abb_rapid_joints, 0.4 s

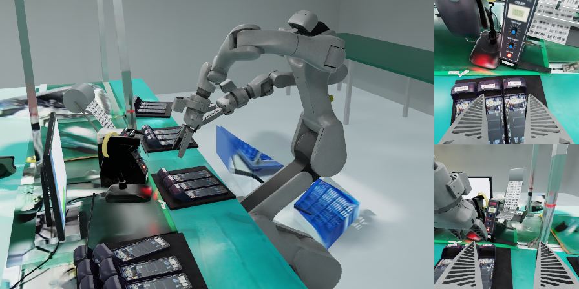R joints -144 3 8 -166 4 -23 8, 355 -244 219, 93 4 -36, 4 -100 0, 119. L joints -36 2 119 -106 -169 -16 63, 477 -114 137, 42 -2 -91, -4 -100 0, 83. Camera 960 1691 841, -32 -88 -34, -94 34 0
T_ROB_R: MoveAbsJ [-144.1,3.4,7.6,-166.4,3.6,-23.1,7.8], vmax, fine, tool0;
T_ROB_R: g_MoveTo 118.6;
T_ROB_L: MoveAbsJ [-35.8,2.4,118.5,-106.1,-169.1,-16.1,63.2], vmax, fine, tool0;
T_ROB_L: g_MoveTo 83.2;

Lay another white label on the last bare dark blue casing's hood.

T_ROB_R: g_MoveTo 118.5;
T_ROB_L: MoveAbsJ [-36.1,2.6,118.5,-106.1,-169.7,-16.1,63.4], vmax, fine, tool0;
T_ROB_L: g_MoveTo 85.0;
